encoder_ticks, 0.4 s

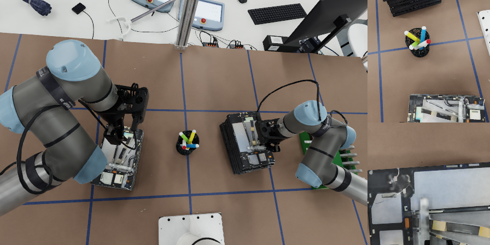R joints 38 -77 117 -92 115 -34, 393 -303 140, 0 0 -100, 100 9 0, 24. L joints -51 -113 -130 -75 -134 42, 391 241 334, -5 -25 -97, -98 19 0, 88. Camera 149 195 980, 36 -18 -92, -7 -98 17
2483,1169,3383,1000,3358,1664,24,1463,758,572,1199,522,2526,88

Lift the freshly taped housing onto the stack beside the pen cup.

2657,1076,3354,1196,3580,1565,25,1463,758,572,1199,522,2526,88
